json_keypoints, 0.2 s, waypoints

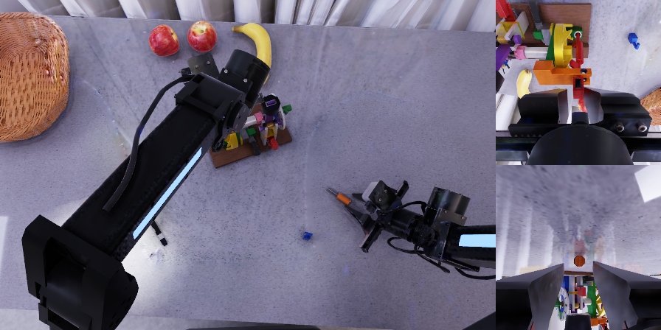R 325 -244 20, 52 62 -59, -76 65 0, 31. L 478 53 168, 47 19 -86, -34 94 2, 14. Camera 156 -5 766, 34 -1 -94, -3 -100 0
{"right": {"points": [262.1, -317.7, 90.6, 344.3, -260.1, 20.0, 305.6, -227.1, 20.2]}, "left": {"points": [421.4, 30.5, 270.8, 472.4, 69.3, 167.9, 483.8, 37.3, 167.1]}}

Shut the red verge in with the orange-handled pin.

{"right": {"points": [266.1, -312.4, 85.2, 348.5, -255.8, 14.1, 309.6, -222.5, 13.9]}, "left": {"points": [421.5, 30.6, 270.8, 474.7, 62.8, 167.7, 481.5, 44.0, 167.2]}}
